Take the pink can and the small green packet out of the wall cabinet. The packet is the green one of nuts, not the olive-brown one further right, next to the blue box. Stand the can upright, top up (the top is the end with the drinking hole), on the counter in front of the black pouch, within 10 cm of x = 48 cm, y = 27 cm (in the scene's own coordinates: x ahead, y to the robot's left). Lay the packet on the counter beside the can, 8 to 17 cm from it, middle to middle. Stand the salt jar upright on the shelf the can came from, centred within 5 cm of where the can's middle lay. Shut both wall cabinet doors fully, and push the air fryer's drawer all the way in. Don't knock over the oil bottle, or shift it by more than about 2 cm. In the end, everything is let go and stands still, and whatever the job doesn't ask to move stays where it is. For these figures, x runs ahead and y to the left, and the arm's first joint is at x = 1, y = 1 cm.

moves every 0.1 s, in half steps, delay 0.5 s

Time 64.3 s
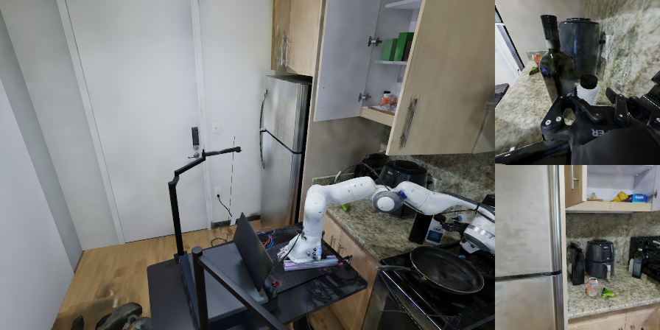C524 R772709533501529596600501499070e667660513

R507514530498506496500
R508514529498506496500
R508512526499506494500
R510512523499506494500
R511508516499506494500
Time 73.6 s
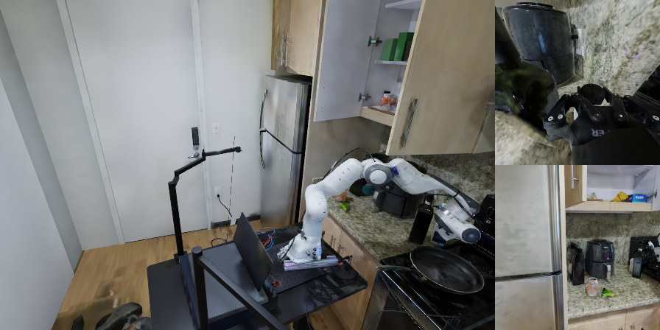C524 R781712545539534586591500459055e657633528

R491504488498460506490
R491504488498462506490
R489504489498464506490
R489504489498468506490
R486504489495470506490
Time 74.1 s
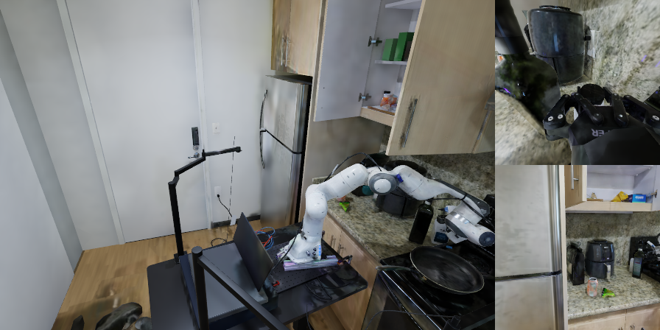C524 R780712545522533592598498478055e663643524

R486504489495478506490
R485506491495482506490
R482506491495488506490
R482506491495488506490
R480504493495490506490
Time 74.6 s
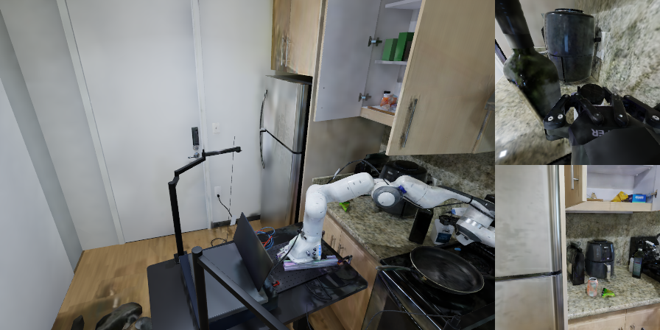C524 R780712545506532595600498495055e668657519

R483504492494492505490e502520494
R485504493495494504490
R488504496495496504490
R491504495495496504490
R492504497
